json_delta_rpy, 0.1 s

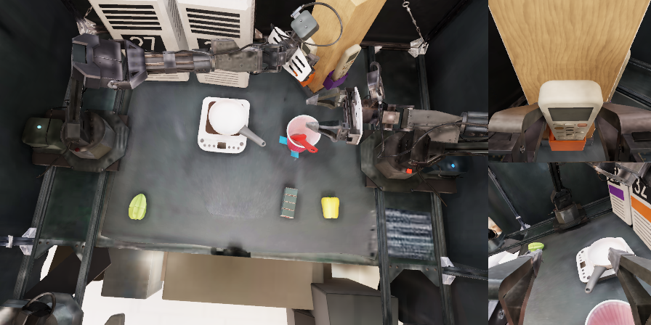R 32 -158 260, 5 100 -8, 93 -8 -36, 68. L 236 -169 207, 51 -71 -48, -81 -59 2, 43. Camera -266 -15 873, 26 1 -97, 7 -100 1

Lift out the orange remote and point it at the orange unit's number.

{"left": {"position": {"x": -0.1, "y": -0.5, "z": 0.1}, "grip": 0.00}}
